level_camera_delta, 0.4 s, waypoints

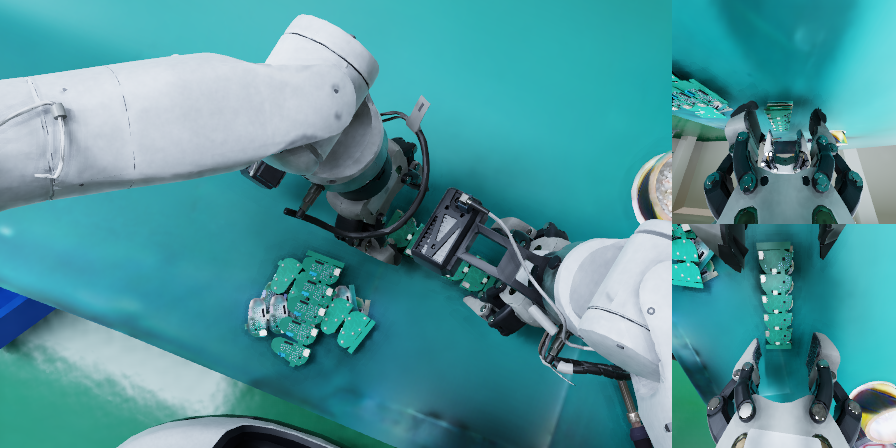R 149 899 121, -34 91 21, 52 0 86, 65. L 59 897 174, 33 92 -19, 51 -1 86, 65. Camera 921, 0 98 18, 100 0 0

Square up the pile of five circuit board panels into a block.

R500510500500500500487 L499512500499499501487
